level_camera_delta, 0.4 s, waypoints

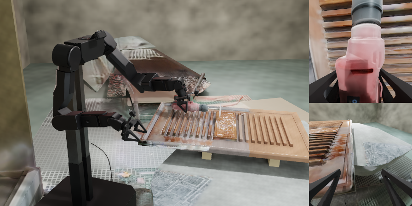R -69 746 1553, 86 40 -32, -35 1 -94, 99. L 201 739 1923, 32 95 -5, -27 3 -96, 74. Camera 1703, 0 34 94, 100 0 0

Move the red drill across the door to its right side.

L480479396495512495459
